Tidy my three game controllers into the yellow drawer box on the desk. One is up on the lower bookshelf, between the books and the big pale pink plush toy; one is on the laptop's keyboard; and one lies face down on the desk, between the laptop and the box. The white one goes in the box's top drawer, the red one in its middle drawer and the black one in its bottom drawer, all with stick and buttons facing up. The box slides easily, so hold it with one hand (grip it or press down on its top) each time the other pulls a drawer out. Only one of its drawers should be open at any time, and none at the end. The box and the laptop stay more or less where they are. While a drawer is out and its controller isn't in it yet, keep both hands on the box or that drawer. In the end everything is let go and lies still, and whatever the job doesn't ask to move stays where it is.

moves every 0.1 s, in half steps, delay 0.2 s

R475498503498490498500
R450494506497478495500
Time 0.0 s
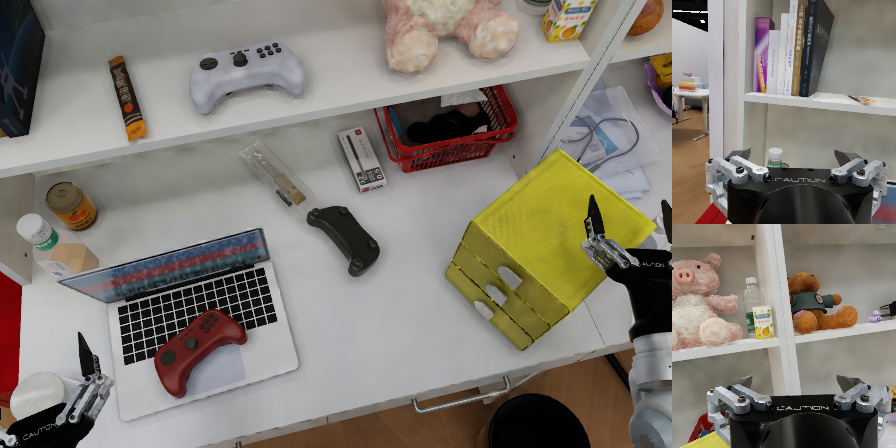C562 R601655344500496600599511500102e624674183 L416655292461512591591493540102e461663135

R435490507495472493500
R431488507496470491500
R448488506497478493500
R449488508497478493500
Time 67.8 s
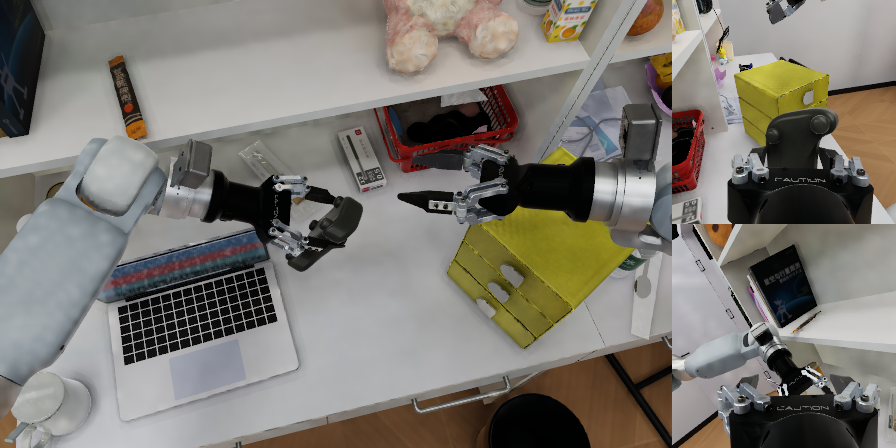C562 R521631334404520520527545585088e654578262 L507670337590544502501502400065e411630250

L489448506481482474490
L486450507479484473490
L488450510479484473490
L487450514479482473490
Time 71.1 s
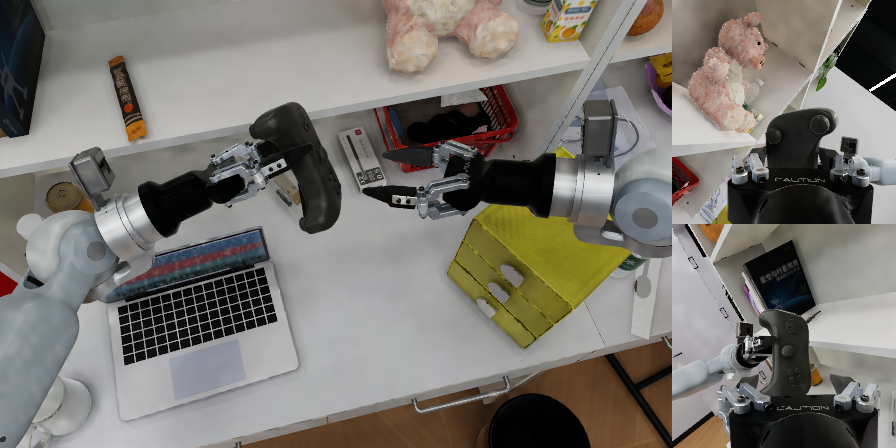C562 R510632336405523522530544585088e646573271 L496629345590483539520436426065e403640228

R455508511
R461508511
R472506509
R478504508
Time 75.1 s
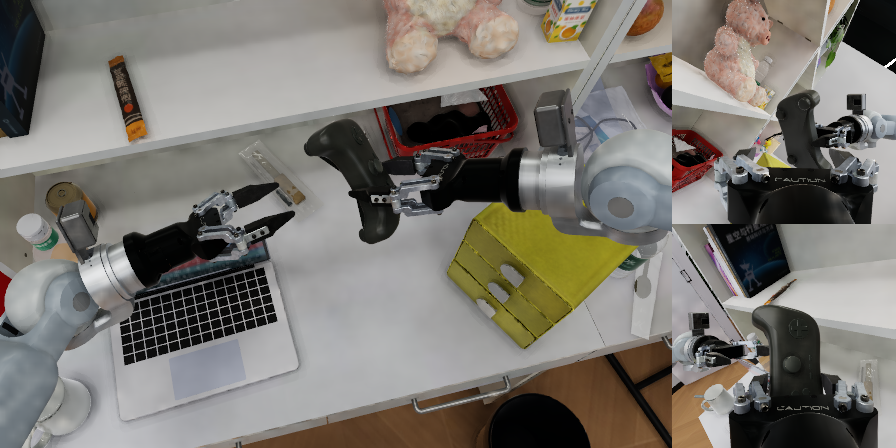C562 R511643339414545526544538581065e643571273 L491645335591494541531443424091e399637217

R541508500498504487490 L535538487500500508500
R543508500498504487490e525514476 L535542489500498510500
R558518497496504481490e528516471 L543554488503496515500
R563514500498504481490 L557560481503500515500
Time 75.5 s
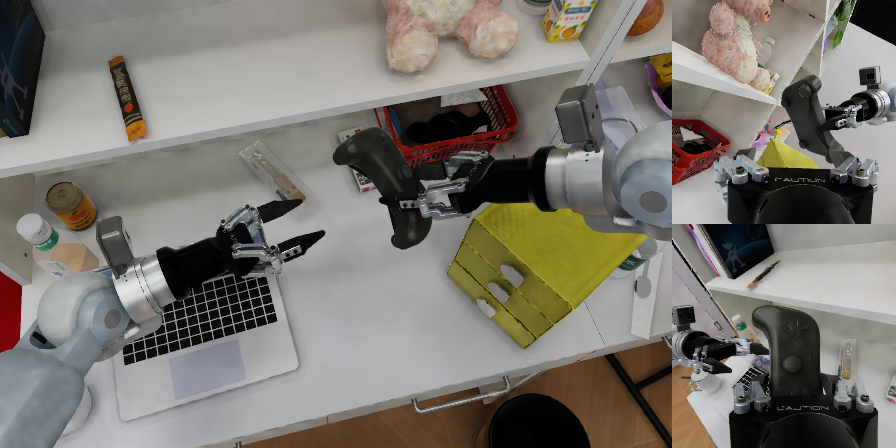C562 R521647339422556527551534579065e647569267 L499653333590501543537448423091e400640216

R540506502498504489490 L538542485500500510500
R543510500496504487490 L535542489500498510500
R556516497496504481490 L541552488501496515500
R565516501498506481490 L555560480501498515500
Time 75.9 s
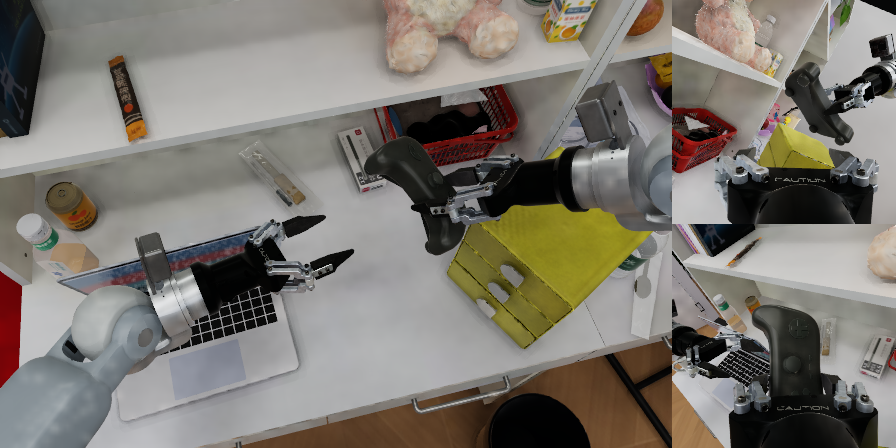C562 R532651338430566527557530577065e651571262 L507662331589508545543454423091e400642217

R542510502498504487490e494470480 L538540485502500511500e510524500
R543512500498504487490e483456482 L535542487500500510500e512526500
R559516500498504481490 L539550489504496513500
R570520498496506479490 L553558482503498515500
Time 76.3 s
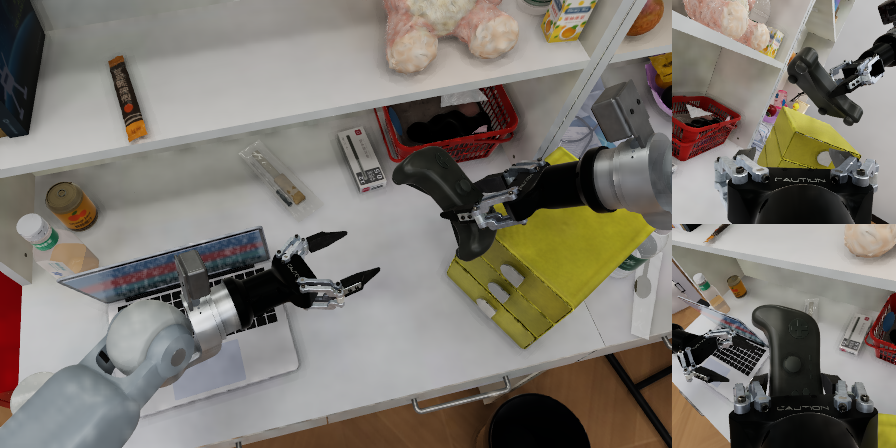C562 R542654338438574527562524574065e651568258 L515671329587515546548459422091e402645218

R543510500496504487490e478458485 L538542483500500510500
R544510503497504485490e468446487 L535540487500500510492
R563518502496506479490 L541552488501496515492
R571520502496506479490 L555560480501498515494
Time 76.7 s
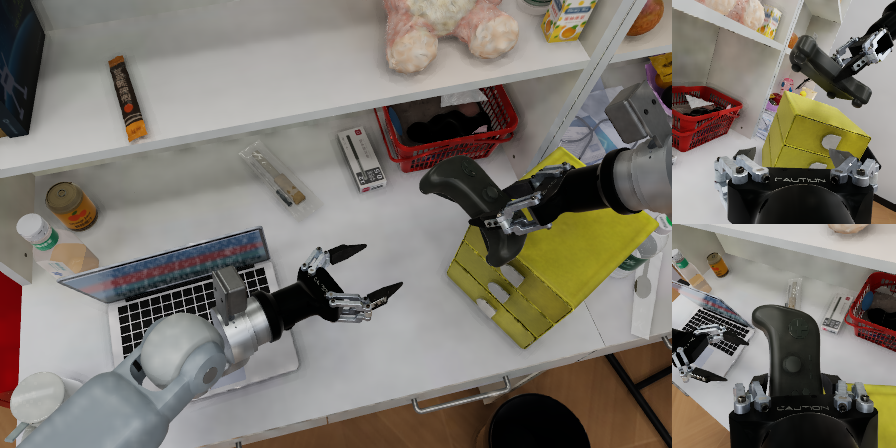C562 R553657337448581526566519572065e648561255 L523679327585521548553466422090e405649220

R546512503498504487490e465454489 L536540483500500510500
R544510503499504485490e453442493 L533542486502500511493
R563516500496506479490 L541552488503498515493
R571520500496506479490 L555560478501498515495e531542510
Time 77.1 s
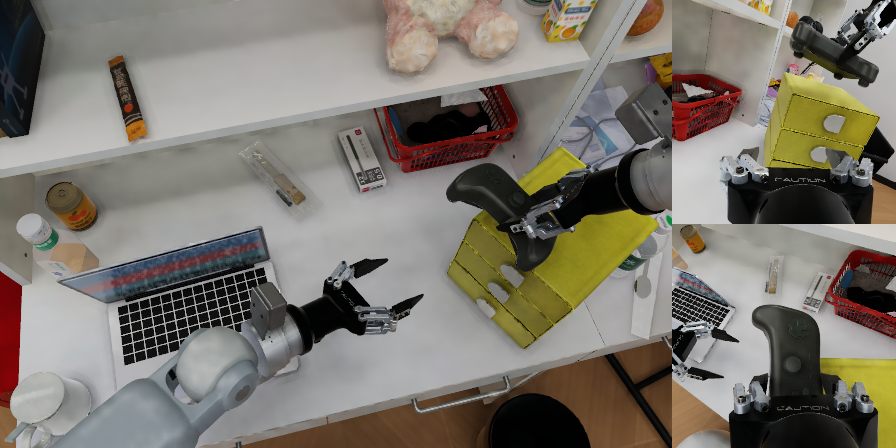C562 R563661337459587526570512570065e643553253 L531688325582528550557472423082e408653222

R548512504499504485490e456460497 L536540485500498510500e522532502
R538508504498504487490e445452501 L533540486500498508493
R547510501497504485490 L538548491503496515493
R549514500497504485490 L553562480503498517495
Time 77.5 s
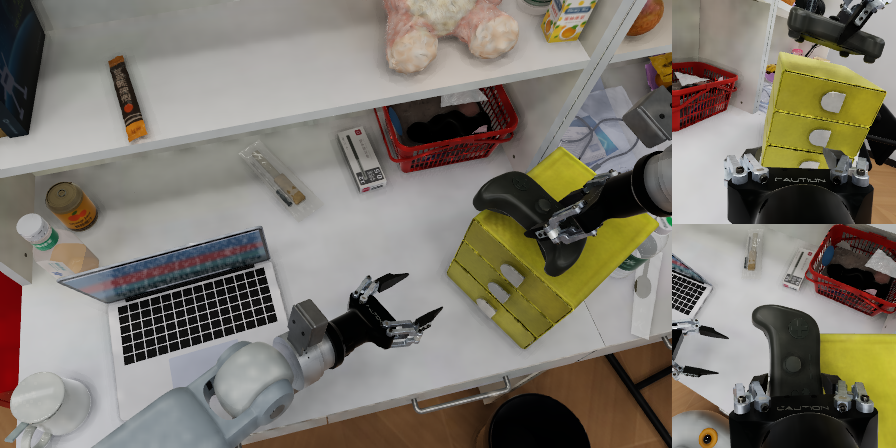C562 R574665336471592525573505568065e635546252 L539696323578533552560479423076e412659224

R533510500498502491490e465476503 L536540483502500511500
R514504503e462476505 L534544484500500510493
R510502502 L535552491501496515493
R506500501 L544552482502498513495
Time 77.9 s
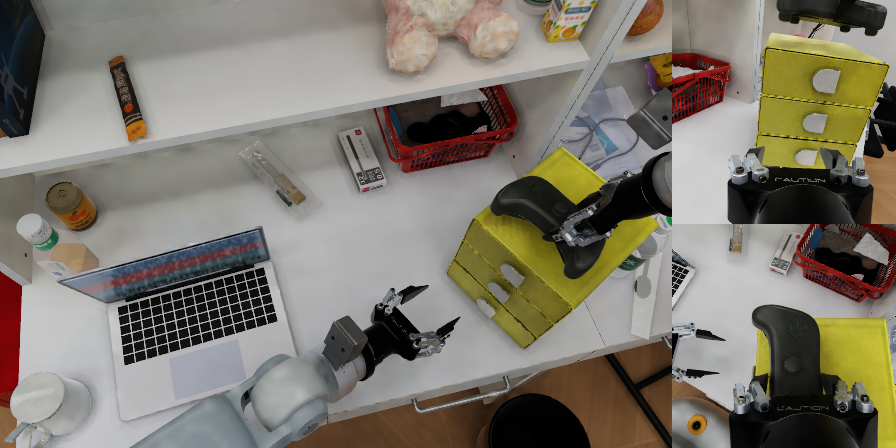C562 R580666336478595524574501567065e629541252 L547705321574539554563487423070e418664228

L534544484502498511500
Re481488502 L516530491501498506500e519520496
Re477488502 L514524491499500506495e517518495
R505500503 L513526495501498506495
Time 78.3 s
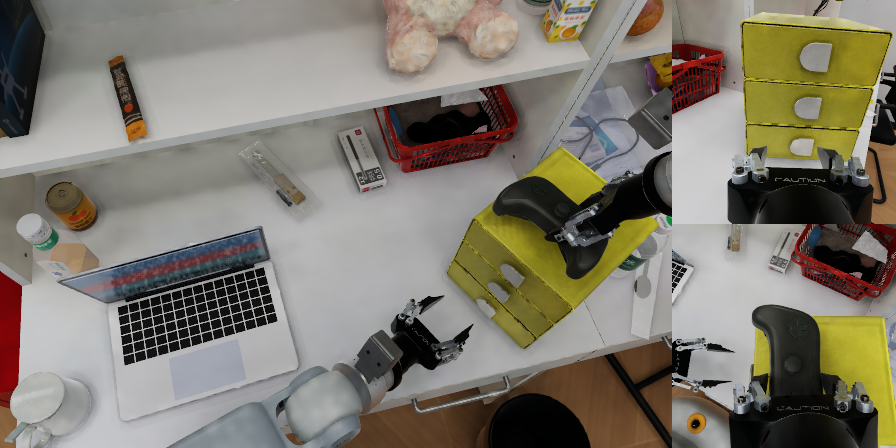C562 R580666336478595524575501567065e626539253 L555713319570543556565493424064e424670230

R504502501 L515522495501498506500
L512524492
L509518496501500504500
L507520495
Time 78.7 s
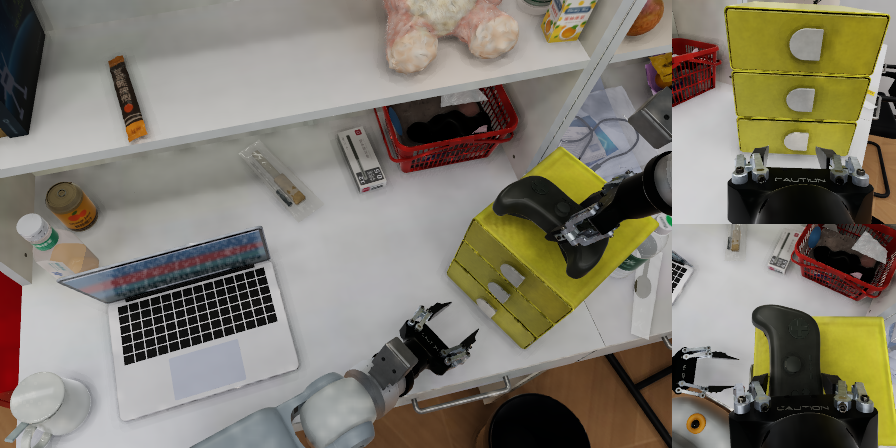C562 R581666336478595524575501567065e624538253 L558716319569545557566495425060e427672230

L507520493499498504500
Re489494502 L507520493499498506500
Re487494502 L509516494
L503512496
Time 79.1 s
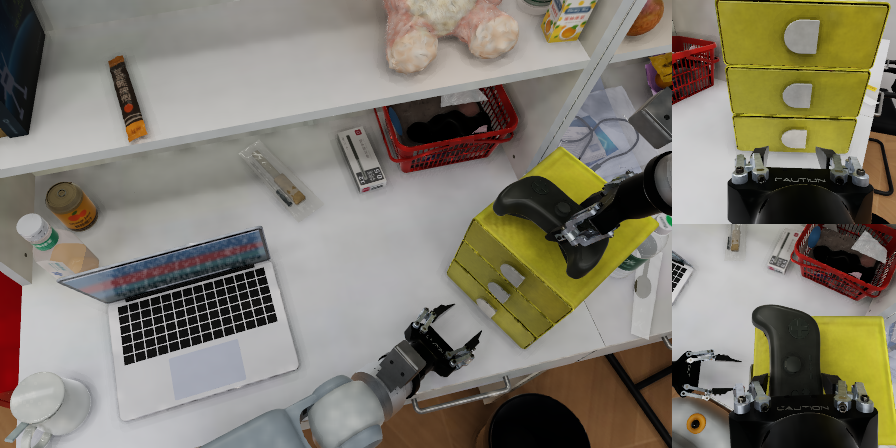C562 R581666336478595524575501566065e624538253 L560718318567546558566497425060e429673231

L498510498
L496508497
L496508497
L496508497
L496508497
L496508497
L498506498
L498504498
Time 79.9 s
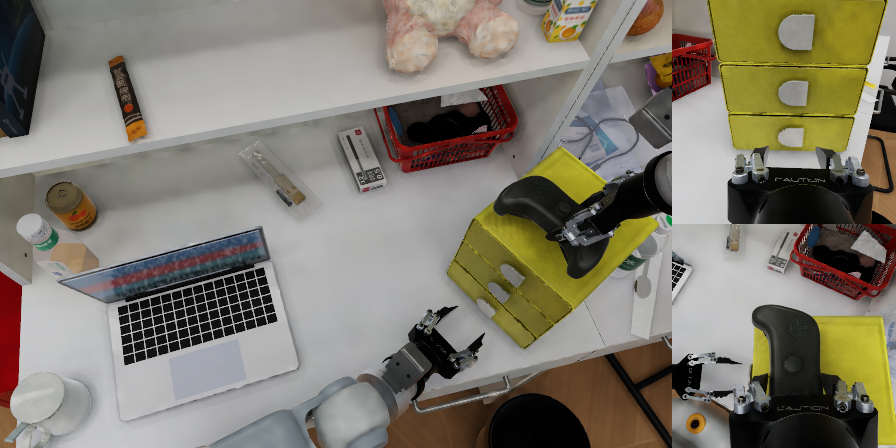C562 R581666336478595524575501566065e622537253 L561719318567547557566498425060e430674232

hold
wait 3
L514512511
L526524524
R500510500 L533522531
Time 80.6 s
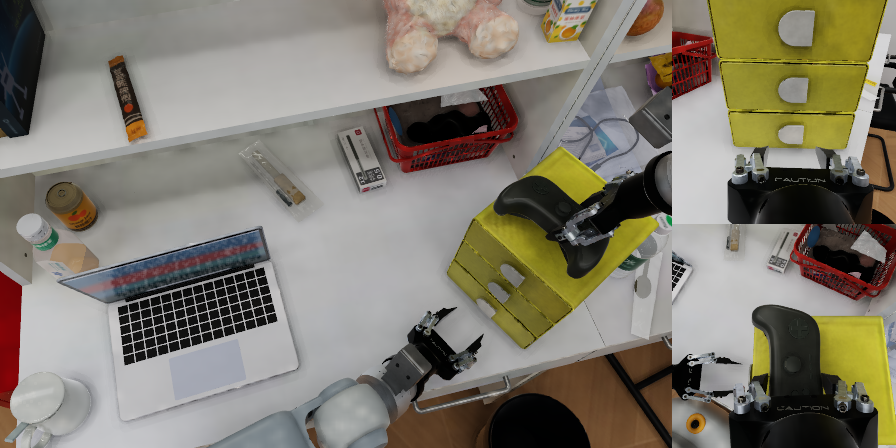C562 R581666336478595524575501566065e622537253 L561720318566548558566498425060e431674232

R500522500500502500490 L530514533
R500528498 L529504528
R497528493 L526500524
R497522495 L514500513
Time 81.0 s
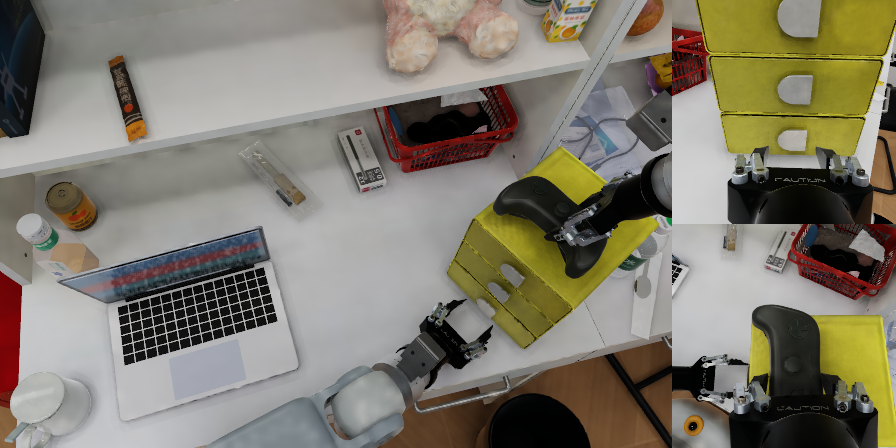C562 R581669337479595524575500566065e622538255 L567724323566548558566498425060e437677236

R497518495 L505498507
R496510497500500500517 L500498502502500500460
R496504497500500500517e512506500 L500498502502500500460
R496500497500500500515e511506498 L502498502500500500460
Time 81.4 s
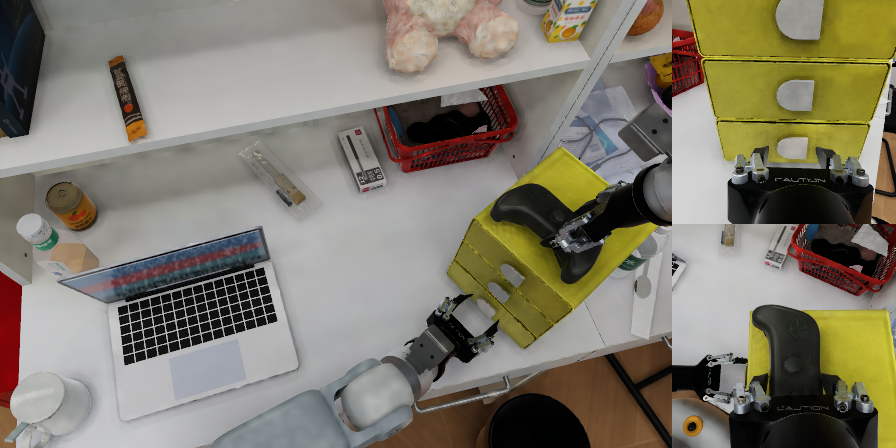C562 R581673337479595524576500565065e623539257 L569724325566548558566498425054e439677238

R499500496500500500506 L502498502500500500464
R498500498 L502498500500500500464
L502498500500500500464
R498500498
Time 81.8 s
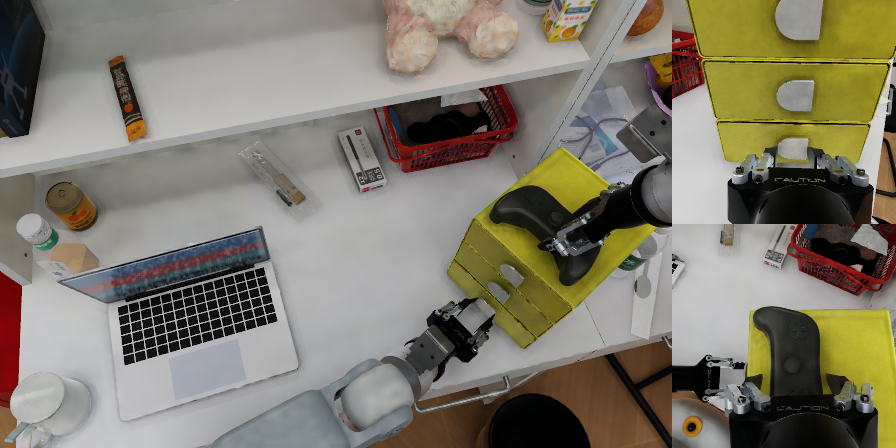C562 R581673337479595524576500565079e624540257 L569724325566548558566499425038e439677238

R489508506509500508500
R480516516516500513500
R481522514517500518500
R481522514517500518500e582564496
R489522502508500510500e573560494
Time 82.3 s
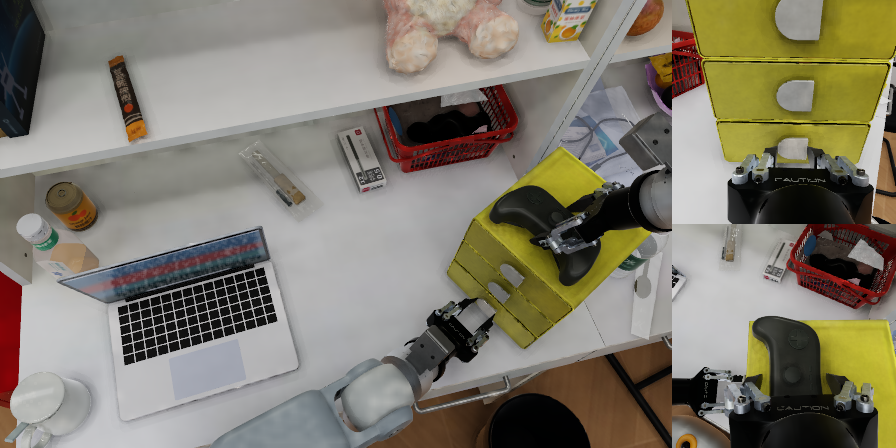C562 R579674340473591532576499565079e629543257 L569724325566548558566499425038e439677238

R489512496
R494506499
R498510498e527526499
R498510498e533534497
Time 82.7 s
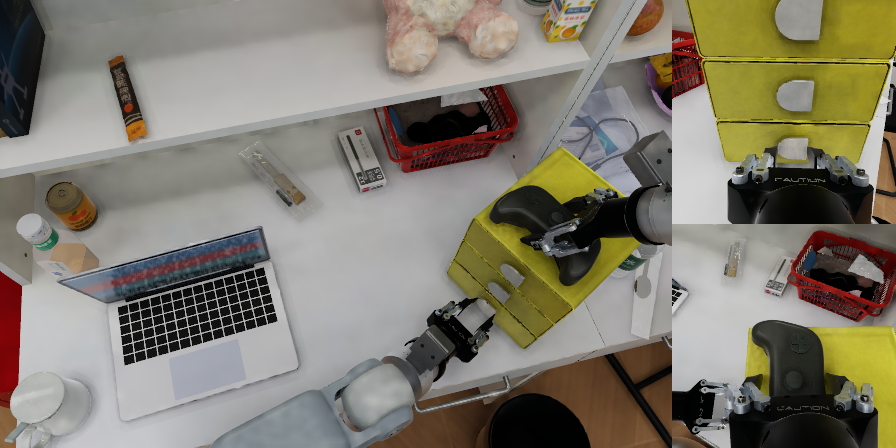C562 R577677342468587537576500565079e639552256 L569724325566548558566499425038e439677238

R499514496
R502514492
R504514491
R506514491 L477498481
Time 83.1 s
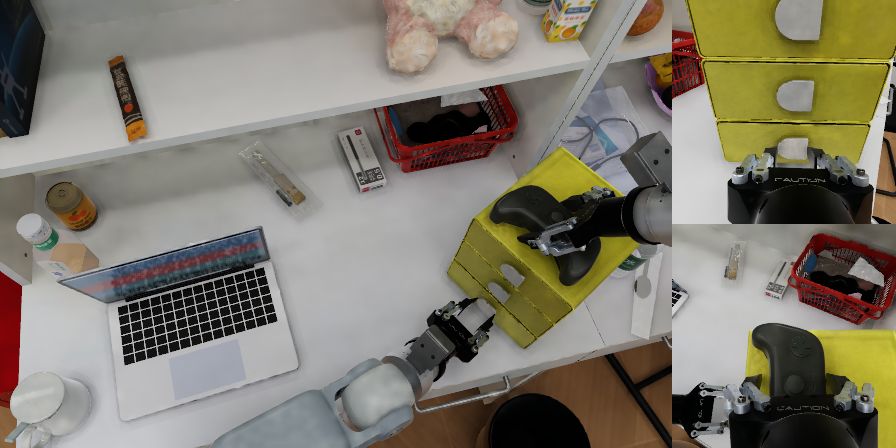C562 R576677343467586538576500565080e643555256 L569724325566548558566499425038e439677238

R506514491 L455498462
R506514489e519522498 L460498465
R506514489e523524496 L460498465
R506512489 L451500458
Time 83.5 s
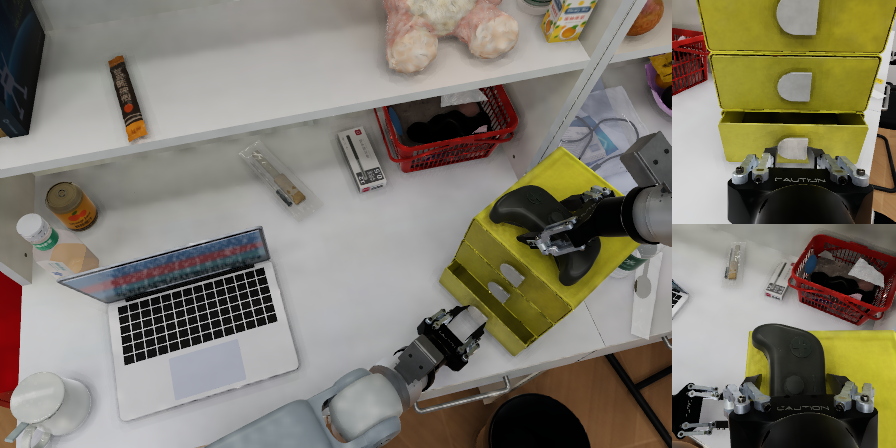C562 R576677343467586539575500566081e643556256 L563724320566548558566499425038e433675233

R506512489 L445498450
R506512489 L445498450
R506512489 L448498453
R506512489 L457500461
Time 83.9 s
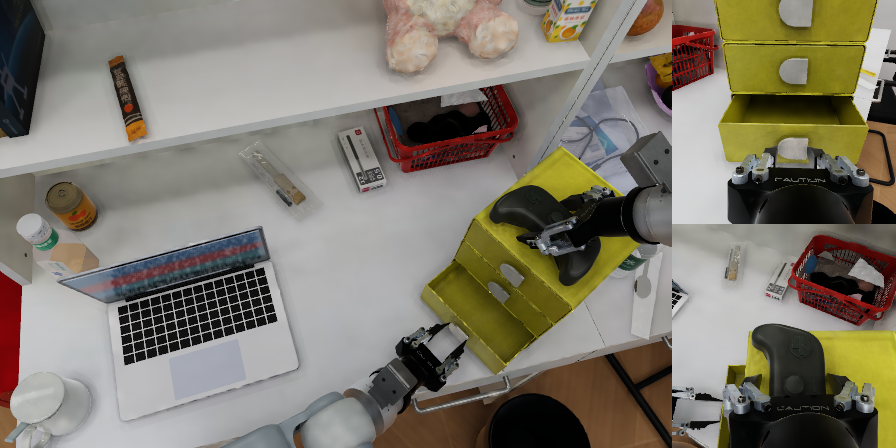C562 R576677343467586539576500565081e645558256 L554724313566548558566499425038e425672227

R506512489e510512500 L466500469e473486460
R506512489e511514498 L473500474e479490463
R504512489 L476500477
R506512489 L480500480
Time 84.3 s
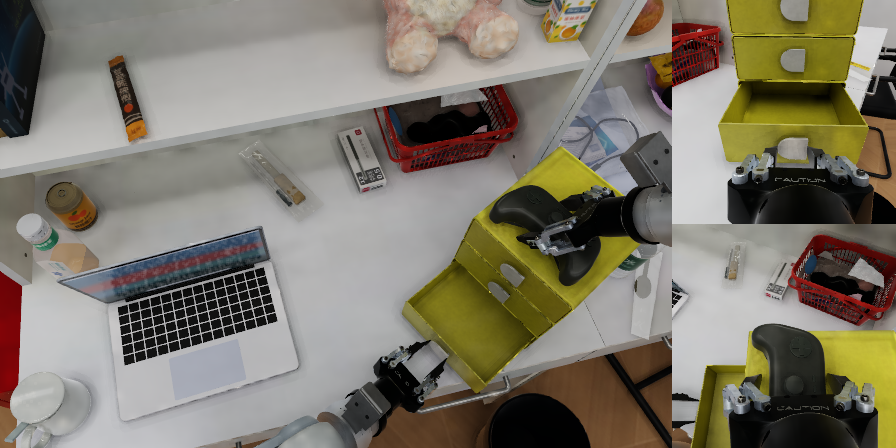C562 R576677343467586539576500565081e646559255 L546724306566548558566499425038e418668219

R506512489 L483500482
R506512489 L487500485
R506512489 L488500487
R504512489 L488500487
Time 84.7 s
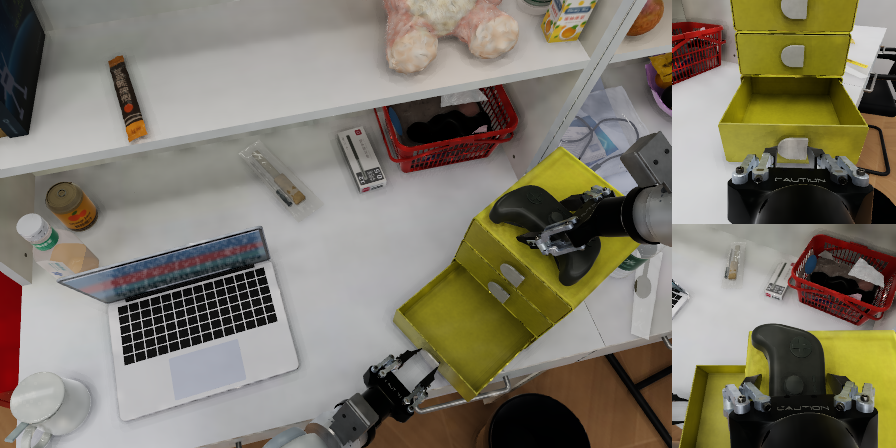C562 R576677343467586539576500565081e647560255 L542724303566548558566499425038e415666215

R506512489 L488500487
R506512489 L490500488
R504512489 L493500493
R506512489 L497500495
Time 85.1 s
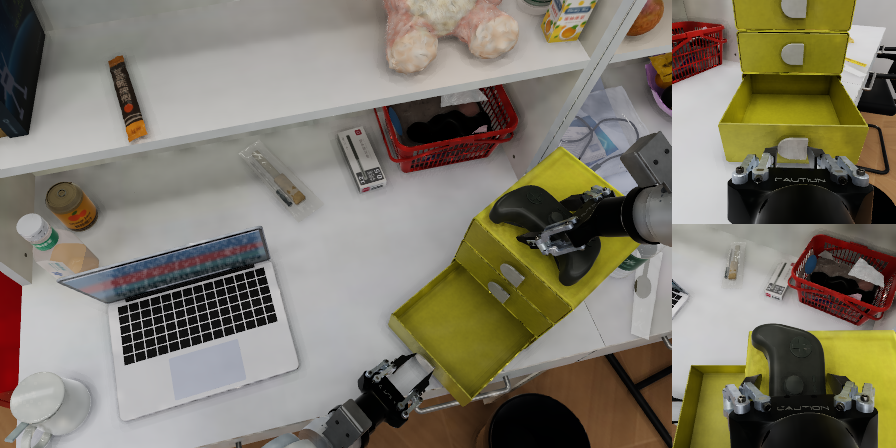C562 R576677343467586539576500565081e647560255 L540724301566548558566499425038e414665214

R506512489 L499500496
R506512489
R506512489
R506512489
R506512489
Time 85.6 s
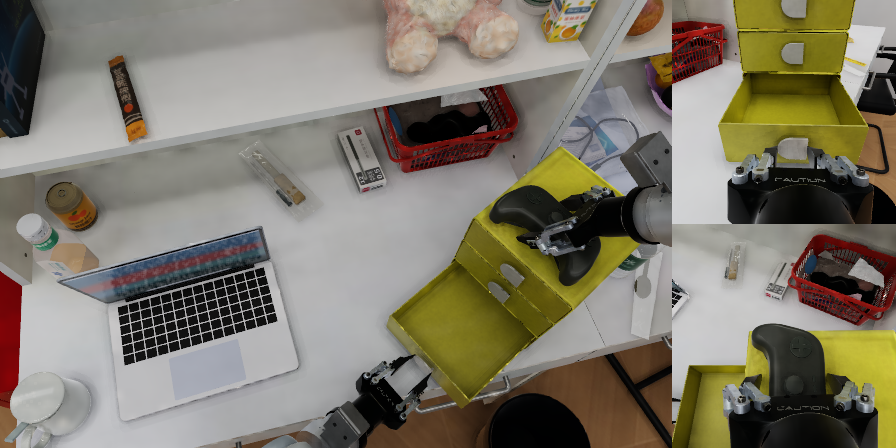C562 R576677343467586539576500565081e647560255 L540724301566548558566499425038e413664213

R506512489
R506502491496500497489
R508490491496500497489
R507492495498500500460
R502496500500500500460
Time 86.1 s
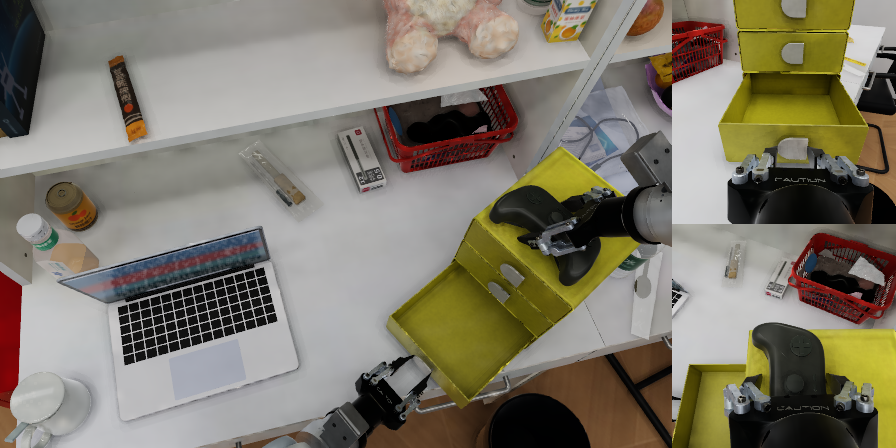C562 R577677342467587538576500565077e647559255 L540724300566548558566499425038e413664213

R502500500500500500460
R502500500500500500460
R502500500500500500460
R485480485
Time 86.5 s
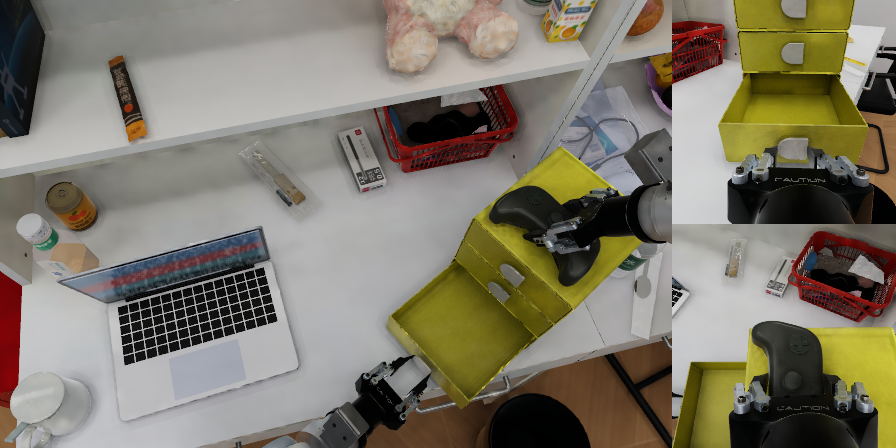C562 R577676342467587537576501565064e647559254 L540724300566548558566499425038e413664213

R469460471
R449466459
R444486454
R440498445
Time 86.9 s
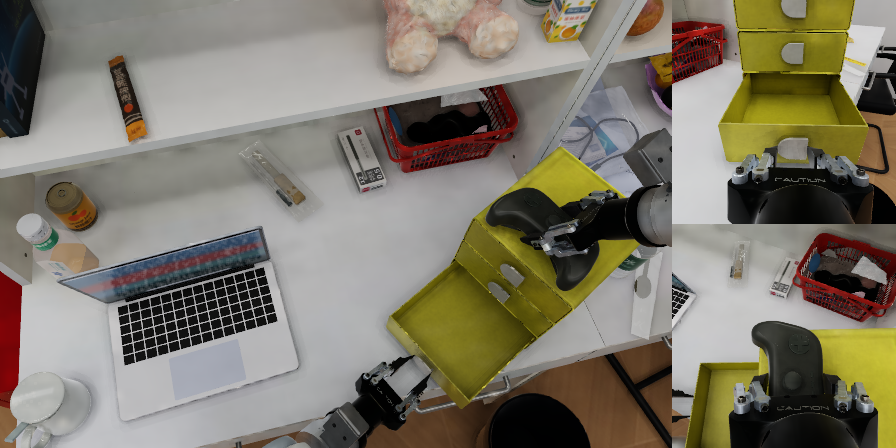C562 R574672338468587537576501565064e646556252 L540724300566548558566499425038e413664213

R440498445e475474505
R440500445500498500490e471474511
R444502444
R446516446
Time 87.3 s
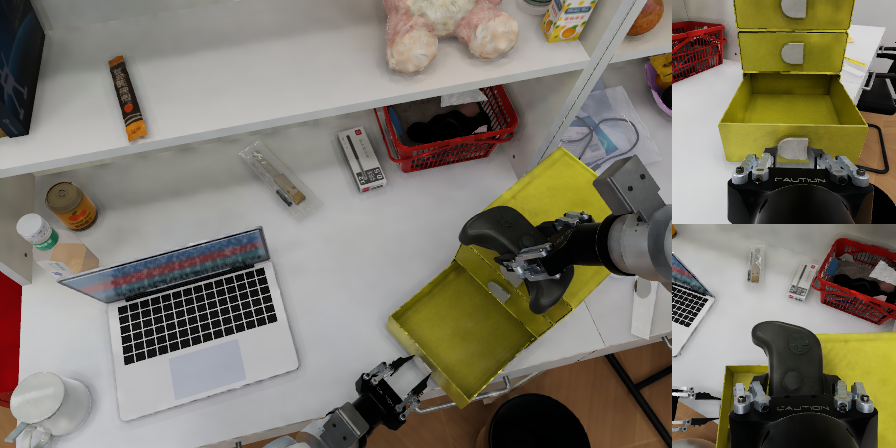C562 R562671329468587538577501564064e643553252 L540724300566548558566499425038e413664213

R447532451
R455538452
R472552468
R489568485
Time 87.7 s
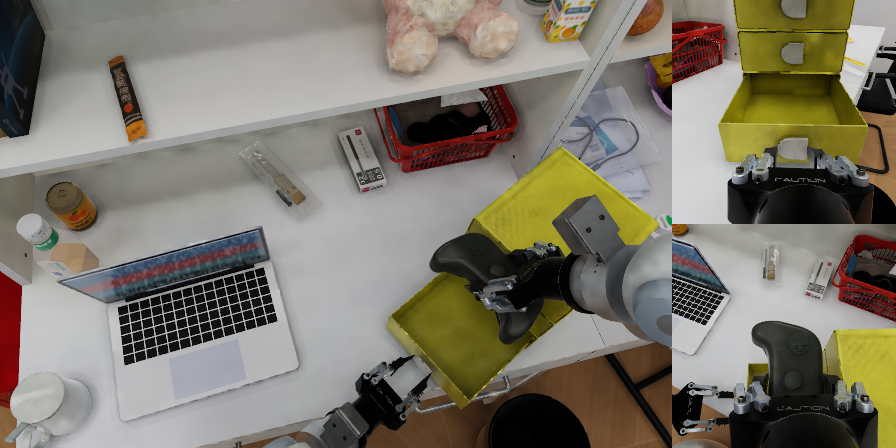C562 R552675320468587538577500564064e637551258 L540724300566548558566499425038e413664213

R498578489498500500490
R499576494
R499576496e489554565
R500576498e492558562
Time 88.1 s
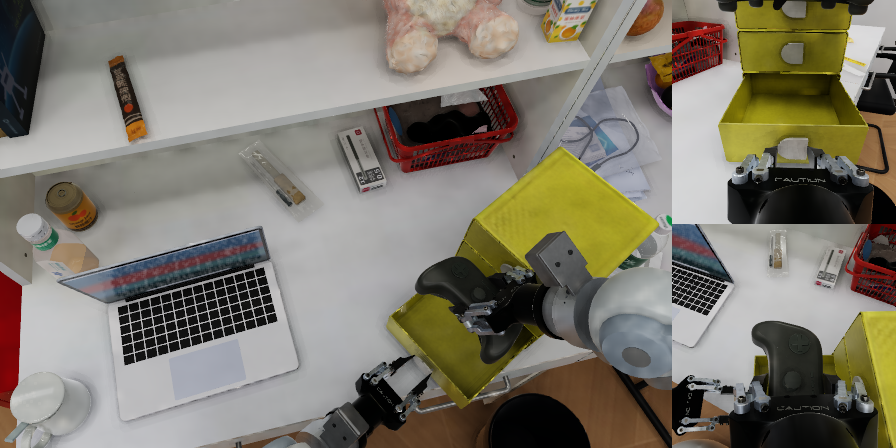C562 R550687317467586538576500565064e633556270 L540724300566548558566499425038e413664213

R500576498
R501576496
R501578496
R500578498
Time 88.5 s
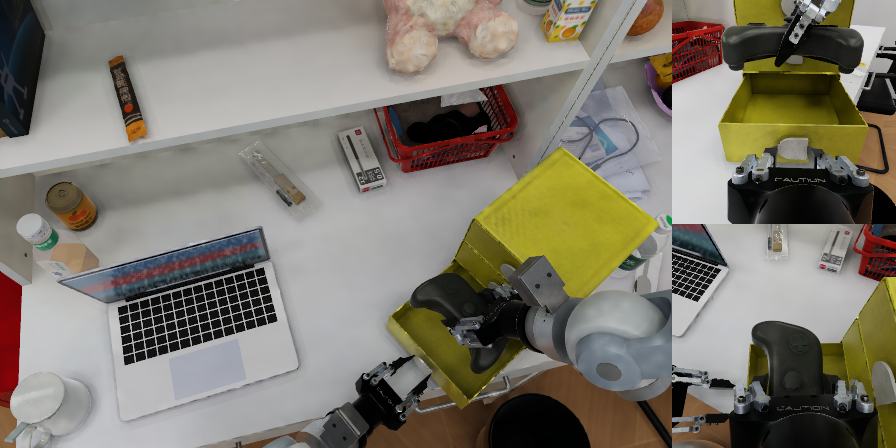C562 R550702317467586538576501565064e630567282 L540724300566548558566499425038e413664213

R500576498e487568544
R500576500e490572539
R500576498
R500574500
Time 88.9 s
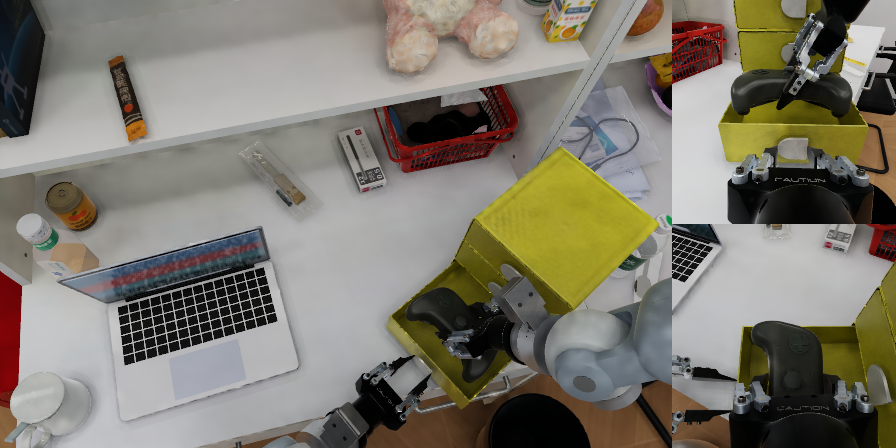C562 R550718317467587538576500565064e626578292 L540724300566548558566499425038e413664213

R500546500
R500522500
R497510504
R498506500
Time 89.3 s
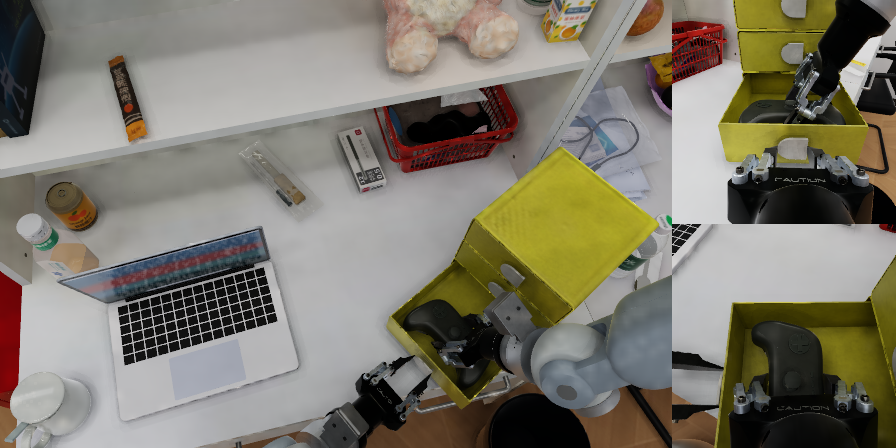C562 R550729317468587537576501565064e623588297 L540724300566548558566499425038e413664213

hold
R496498501500500500514
R496498501500500500512
R498500500500500500511e507506497
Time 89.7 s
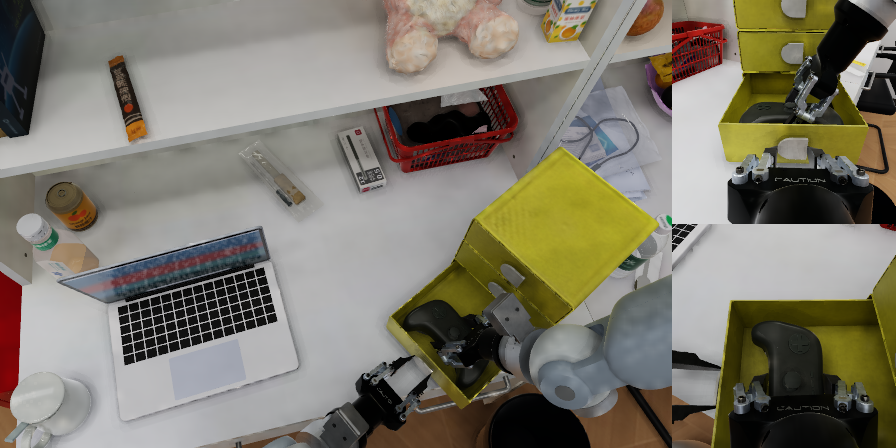C562 R550730317468587537576501565064e623589298 L540724300566548558566499425038e413664213

R500500500500500500505e507506497
hold
hold
hold
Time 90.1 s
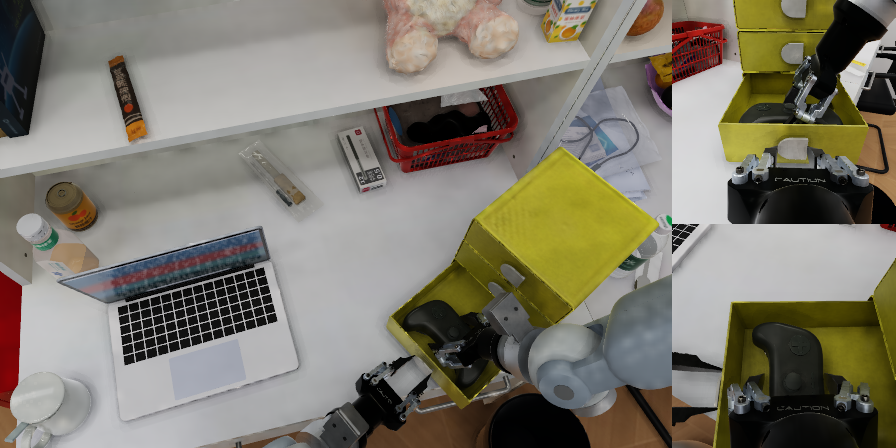C562 R550730317468587537576501565074e623589297 L540724300566548558566499425038e413664213

R500470500
R500438500
R498404502
R498392500e558436434
R496384499e565442421
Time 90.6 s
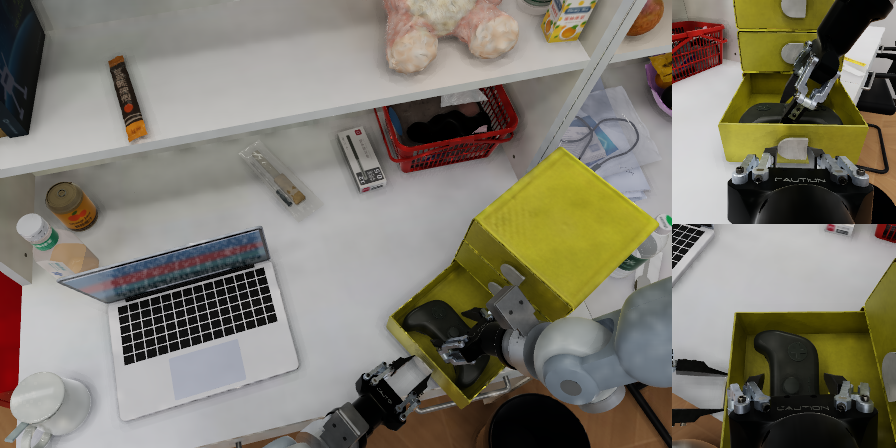C562 R550722317468587537576501564074e627584293 L540724300566548558566499425038e413664213

R494382501
R491380502
R496382501
R496382501e554476413
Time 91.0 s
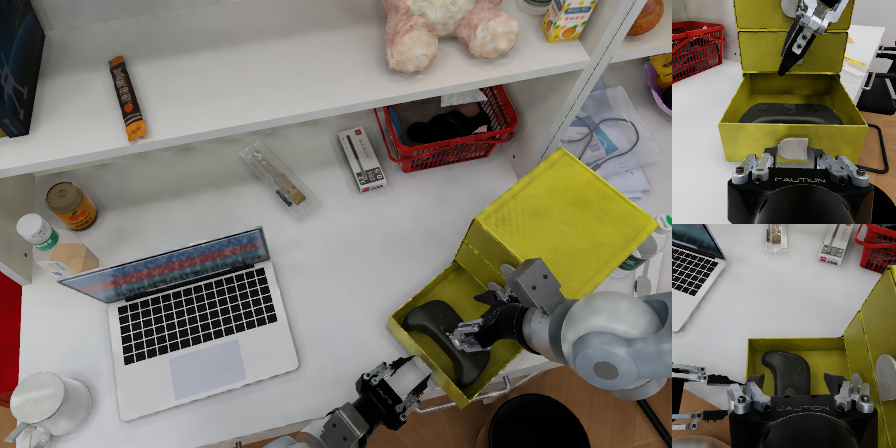C562 R550701317468588536577501564074e638572279 L540724300566548558566499425038e413664213

R495382503e550486416
R493394507
R495408507
R496448501
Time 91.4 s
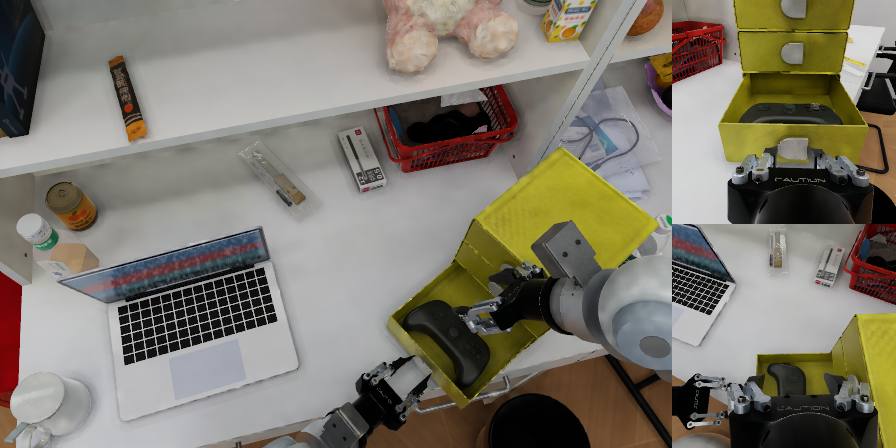C562 R550676317468588536577501564074e647565262 L540724300566548558566499425038e413664213

R495480503e498488489
hold
hold
hold
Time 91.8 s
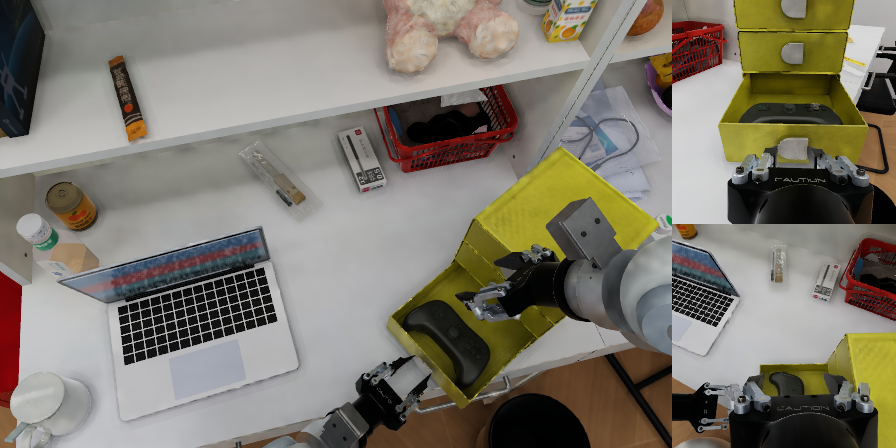C562 R550669317467587537576501564074e648563257 L540724300566548558566499425038e413665213

hold
R512488513 L522500521
R523478527 L545500540
R520480531e494478480 L536500532
R522478533e486466477 L532500535
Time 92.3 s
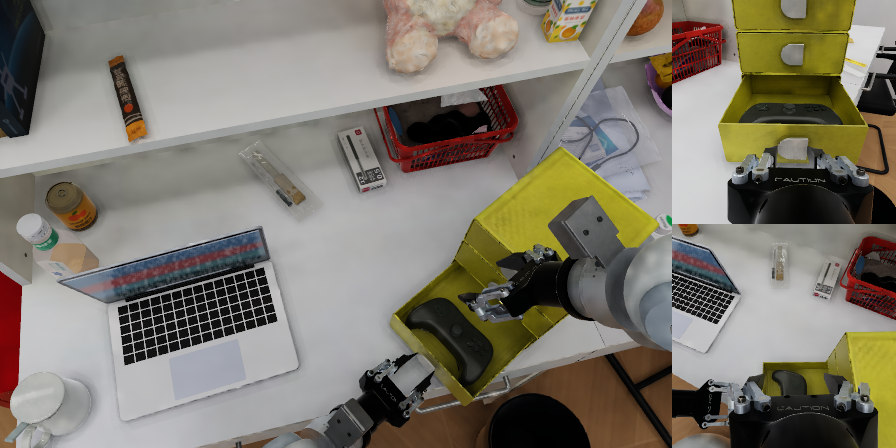C562 R551669318468587536576501565074e648562255 L543724302566548558566499425038e415666215

R534472542 L542500547
R537468548 L547500552
R535466548e489472475 L547500552
R534466546e476458477 L547500552e553530533
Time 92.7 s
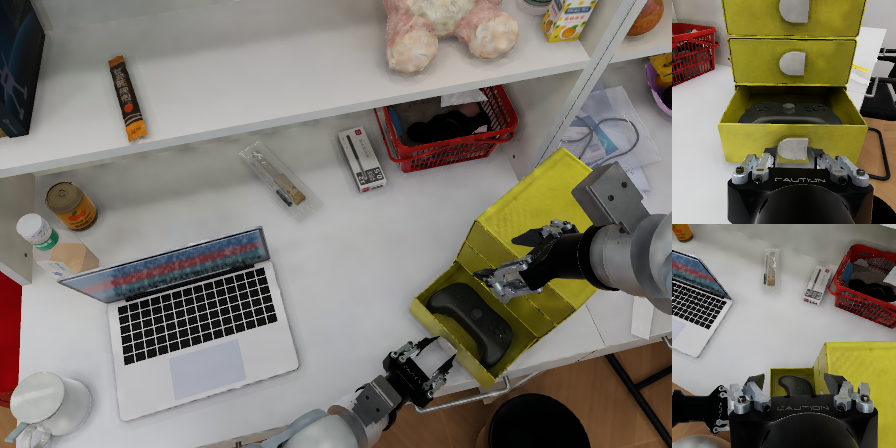C562 R556664324468587536576501565074e648558251 L552724309567548557566499425038e423672222

R540468547 L543500548e549526528
R527482530 L526500534
R518484524e471464490 L519500528
R516486522e459452490 L519500528
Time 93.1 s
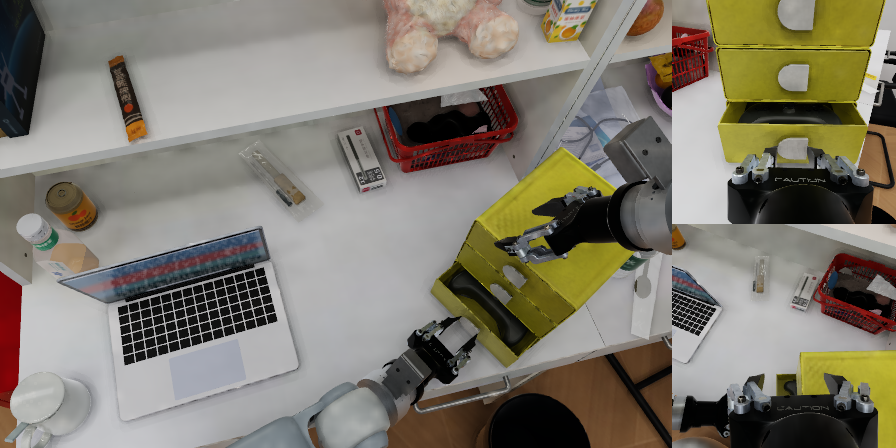C562 R562658332467587537576501565074e646554247 L561724317567548557566499425038e432677229

R524484525 L519500528
R518488520 L515500526
R511490515e467468493 L509500518
R506496509e456460493 L505500515
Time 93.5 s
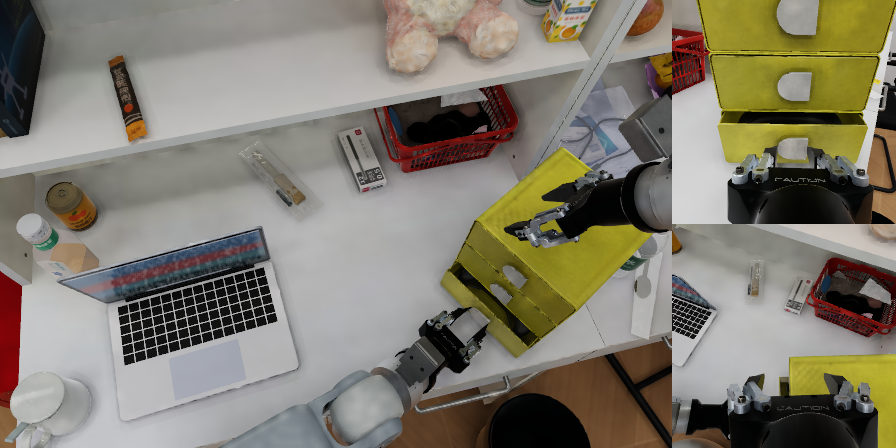C562 R564655335467587537576501565074e641548245 L566724321567548557566499425038e437678232

R509500506 L507500518
R505500503 L507498518
Re478482498 L507498518
Re474478497 L507498518
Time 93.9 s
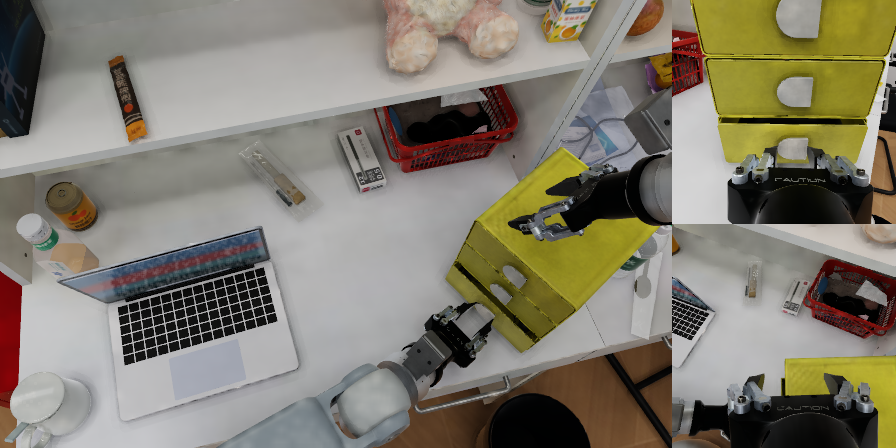C562 R565655336467587537576501565074e636543244 L568724323567548557566499425038e439679234

R505500503 L503498515
L498500510
L496498509
L496498509
